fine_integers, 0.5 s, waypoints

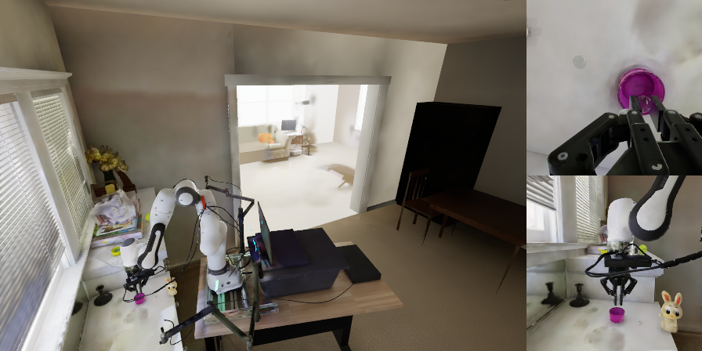R 451 54 -137, 2 0 -100, 83 55 2, 17. Camera -70 1235 1011, -16 -91 -37, -98 18 0
45146,5371,-13681,14781,27498,162,1702

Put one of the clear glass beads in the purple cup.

45243,5463,-14756,14775,27501,108,0
